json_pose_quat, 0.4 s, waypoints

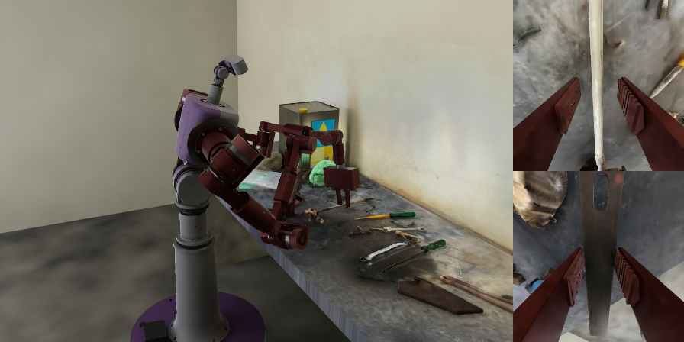R 380 -25 66, 3 4 -100, -63 -77 -5, 29. L 657 56 33, 8 -19 -98, 37 -91 21, 37. Base. Head 1 64. Camera -224 -1595 852, 27 90 -34, 96 -28 0
{"right": {"position": [0.380, -0.025, 0.066], "rotation": [0.026, -0.941, 0.336, -0.007], "gripper": 0.029}, "left": {"position": [0.657, 0.056, 0.033], "rotation": [0.104, 0.976, 0.190, 0.020], "gripper": 0.037}, "base": [0.000, 0.000, 0.000], "head": [0.024, 1.117]}

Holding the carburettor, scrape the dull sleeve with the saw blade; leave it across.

{"right": {"position": [0.380, -0.022, 0.089], "rotation": [0.049, -0.941, 0.334, -0.012], "gripper": 0.018}, "left": {"gripper": 0.036}, "head": [0.023, 1.116]}
